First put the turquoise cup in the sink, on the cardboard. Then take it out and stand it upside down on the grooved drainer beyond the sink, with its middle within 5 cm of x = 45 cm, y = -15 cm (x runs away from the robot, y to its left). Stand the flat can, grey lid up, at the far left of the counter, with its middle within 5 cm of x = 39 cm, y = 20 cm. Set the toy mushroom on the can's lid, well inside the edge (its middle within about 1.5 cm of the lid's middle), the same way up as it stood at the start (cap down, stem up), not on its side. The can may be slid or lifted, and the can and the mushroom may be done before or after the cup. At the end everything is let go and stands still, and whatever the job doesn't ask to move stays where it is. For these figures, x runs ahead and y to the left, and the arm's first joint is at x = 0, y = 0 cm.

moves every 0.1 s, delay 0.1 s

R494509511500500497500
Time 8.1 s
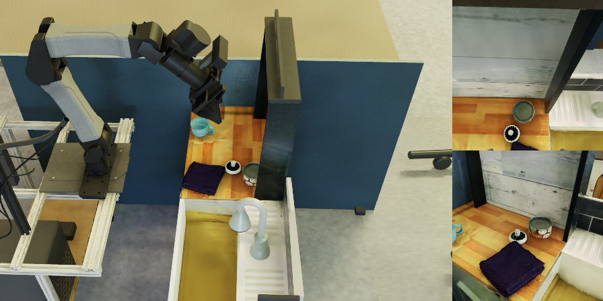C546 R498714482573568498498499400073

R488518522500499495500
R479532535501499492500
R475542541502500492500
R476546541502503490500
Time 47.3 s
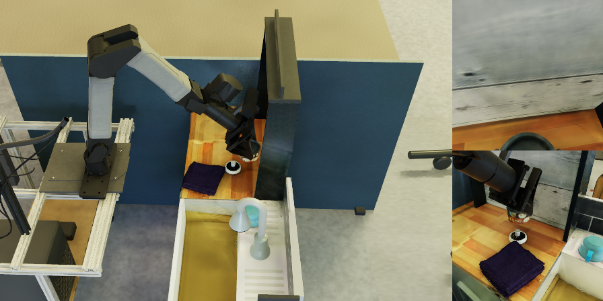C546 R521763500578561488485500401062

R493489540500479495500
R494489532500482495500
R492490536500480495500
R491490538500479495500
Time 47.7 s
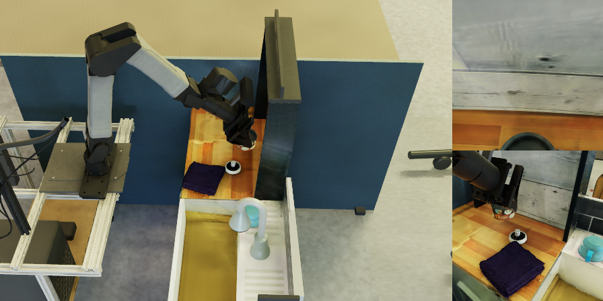C546 R519763512579561505505501400062

R492490532500482495500
R491490537500480495500
R491491538500478496500
R493492532500482496500
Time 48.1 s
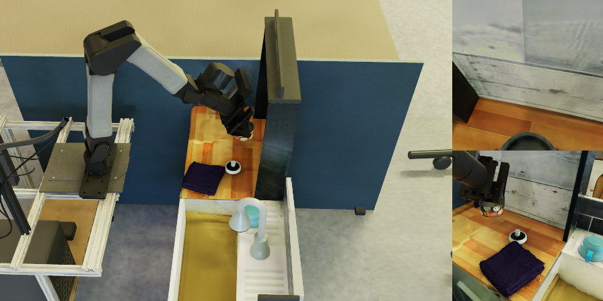C546 R516763523577561519523501403062

R494496532500482496500
R496500530500483495500
R499510524500486495500
R500520517500489496500
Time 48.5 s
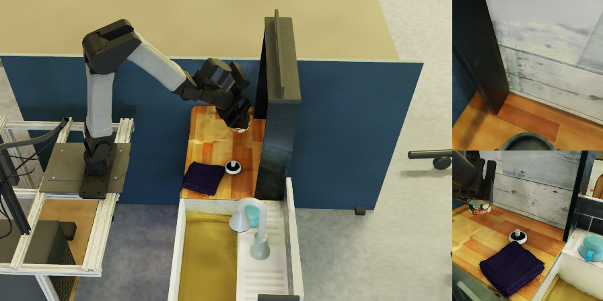C546 R514763530574560530536502407062

R500525507499493497500
R499524502499496497500
R499517499499497497500
R499512499499498497500
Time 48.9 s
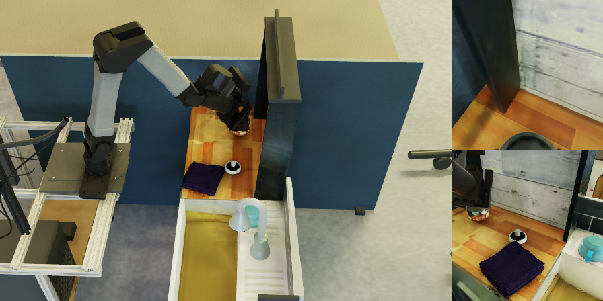C546 R514770533573560534542502409062

R499506499500498497500
R498504499499498497500
R497505498
R496507498
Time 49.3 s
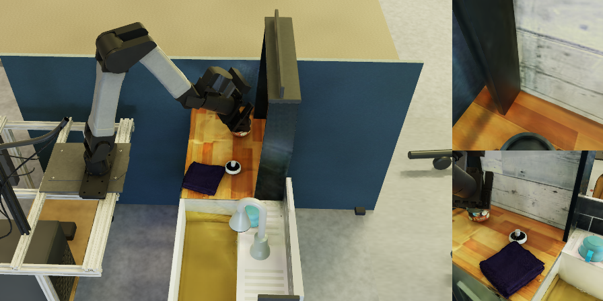C546 R515770534574558535542502409062

R495507497498498499514
R495507497498498499513
R496507497499498500510
R498504499
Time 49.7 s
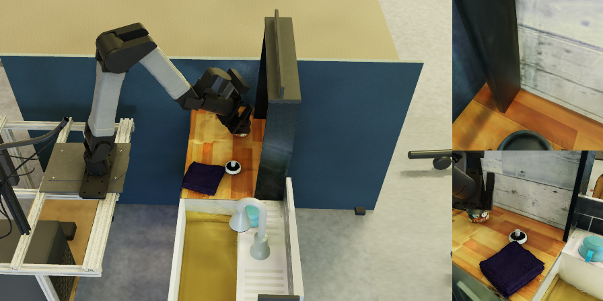C546 R515771533574558535543501410075

hold
hold
R496493498
R493486496
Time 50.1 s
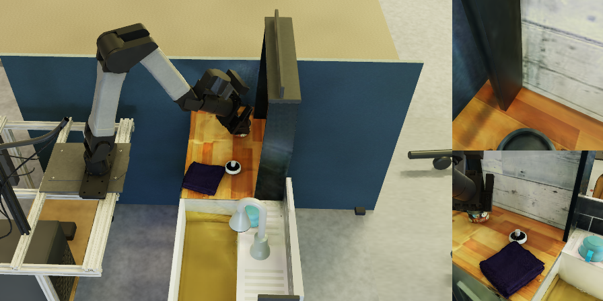C546 R514772534573558536544500410074

R485473492
R479459490
R479454489
R480461490
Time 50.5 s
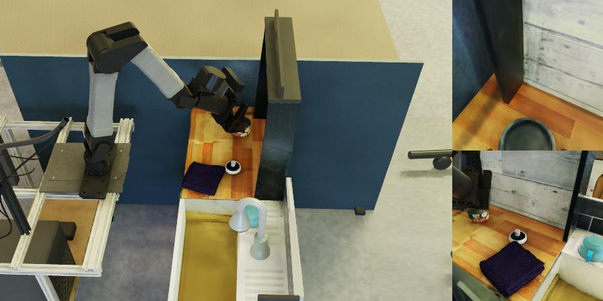C546 R510766532574557537545500410074

R483481491499501503500
R484498492497501505500
R487505493497501506500
R490503494498501505500
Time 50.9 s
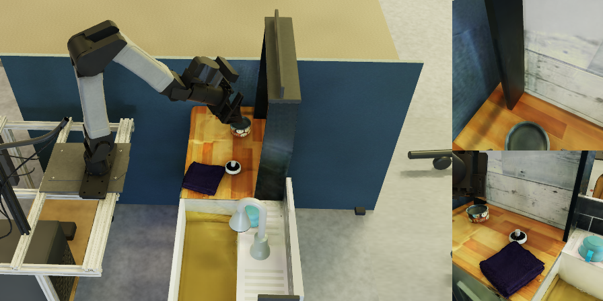C546 R508759531574555537545500411074

R493499494498501503500
R494497495
R496496497
R498495497
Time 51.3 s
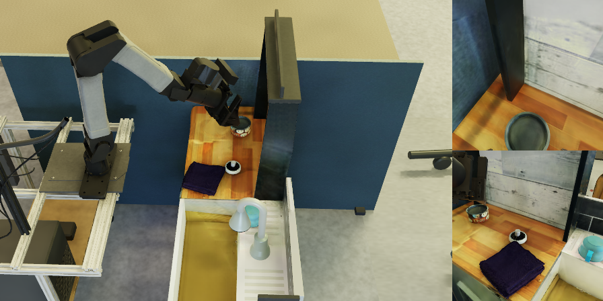C546 R506759530573558537545500411074

R500496498
R500499499
hold
hold
